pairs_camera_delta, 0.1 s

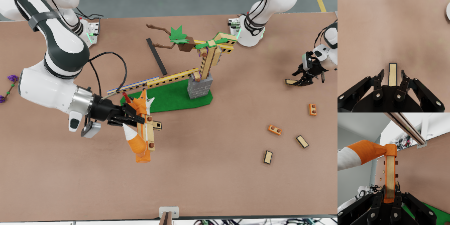R -106 34 703, 80 34 50, -60 40 69, 31. L 703 -185 1119, -26 29 92, 15 -93 34, 58. Camera 1046, -2 -34 -94

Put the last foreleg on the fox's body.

R: position x=+0 y=+0 z=+0 grip=-31 | L: position x=+7 y=+5 z=-3 rotation rx=+0.0 ry=+1.3 rz=-0.4 grip=-1
